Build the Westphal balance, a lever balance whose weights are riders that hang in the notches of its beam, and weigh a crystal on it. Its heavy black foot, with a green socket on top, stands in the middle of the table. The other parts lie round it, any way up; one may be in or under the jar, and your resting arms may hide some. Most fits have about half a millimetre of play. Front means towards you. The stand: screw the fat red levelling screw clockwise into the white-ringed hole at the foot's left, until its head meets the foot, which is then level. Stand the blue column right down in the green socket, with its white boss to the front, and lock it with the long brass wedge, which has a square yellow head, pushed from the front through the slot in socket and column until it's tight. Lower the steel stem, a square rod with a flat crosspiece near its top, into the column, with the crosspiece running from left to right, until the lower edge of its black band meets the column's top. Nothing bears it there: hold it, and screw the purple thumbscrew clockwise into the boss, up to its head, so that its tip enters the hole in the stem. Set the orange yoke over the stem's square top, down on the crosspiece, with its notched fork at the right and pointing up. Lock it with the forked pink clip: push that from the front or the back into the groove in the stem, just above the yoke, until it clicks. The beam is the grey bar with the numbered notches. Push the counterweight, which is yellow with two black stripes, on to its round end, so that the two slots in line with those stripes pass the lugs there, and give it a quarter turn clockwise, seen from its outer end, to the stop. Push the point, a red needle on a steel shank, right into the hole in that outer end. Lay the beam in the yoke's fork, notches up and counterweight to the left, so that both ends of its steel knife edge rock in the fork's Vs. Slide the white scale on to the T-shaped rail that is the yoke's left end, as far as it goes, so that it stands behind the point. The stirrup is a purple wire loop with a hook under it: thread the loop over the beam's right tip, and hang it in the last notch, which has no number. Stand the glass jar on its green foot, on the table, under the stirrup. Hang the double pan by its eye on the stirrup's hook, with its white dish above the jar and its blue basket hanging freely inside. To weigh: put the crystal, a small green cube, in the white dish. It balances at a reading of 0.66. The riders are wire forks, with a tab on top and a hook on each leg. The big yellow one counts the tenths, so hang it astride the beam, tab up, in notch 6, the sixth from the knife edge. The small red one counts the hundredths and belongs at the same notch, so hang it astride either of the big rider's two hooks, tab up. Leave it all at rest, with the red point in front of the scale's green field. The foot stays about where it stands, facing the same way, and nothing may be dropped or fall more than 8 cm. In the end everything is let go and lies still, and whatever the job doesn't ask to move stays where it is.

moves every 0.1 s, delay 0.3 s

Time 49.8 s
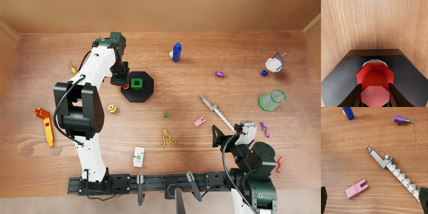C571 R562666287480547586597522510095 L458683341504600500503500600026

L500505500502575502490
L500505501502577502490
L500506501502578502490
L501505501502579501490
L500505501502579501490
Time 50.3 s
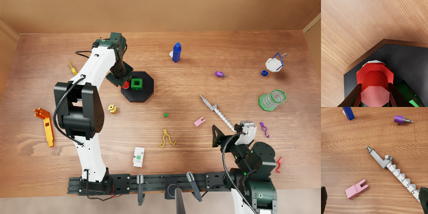C571 R562666287480547586597522510095 L459684341503600499570499572026

L501507501502580501490
L501508501502580501490
L501508501502579501490
L501509501502579501490
L502509501502579501490
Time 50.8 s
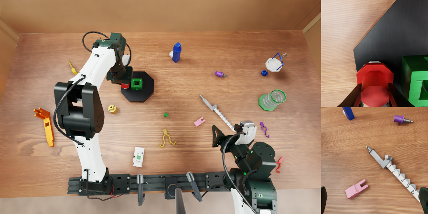C571 R562666287480547586597522510095 L459684341501600499599499485026

L502508500502580501490
L502506500501580501490
L502505500501580501490
L502505500501579501490
L502506501501572501490
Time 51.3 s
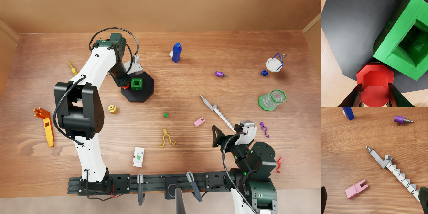C571 R562666287480547586597522510095 L459684340499600501544501410026

L502507500501565501490
L502507500501545500490
L502508500500527500490
L502508499500514499490
L502508500499507499490
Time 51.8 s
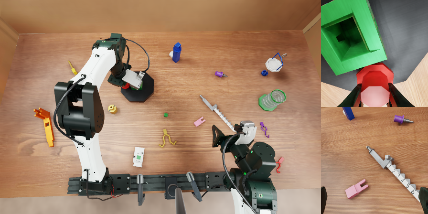C571 R562666287480547586597522510095 L458685340500600503460502408026

L500500500500500500490
L500500500500500500490
hold
hold
hold
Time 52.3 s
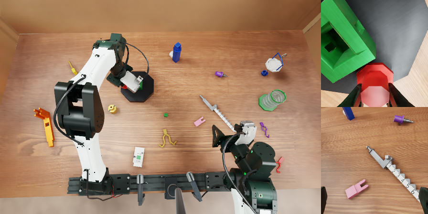C571 R562666287480547586597522510095 L458685340500600503445503416026

hold
hold
hold
L500500500500500500514
L500500500500500500513
L500500500500500500509
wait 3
